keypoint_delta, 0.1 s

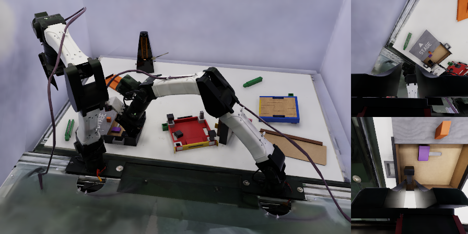R -167 834 913, -48 87 6, 14 1 99, 22. L -396 619 941, -20 91 37, 88 0 48, 40. Camera 863, 0 63 77, 100 0 0

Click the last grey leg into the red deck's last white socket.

R494503500498499504497499495 L500500500504500502496500498
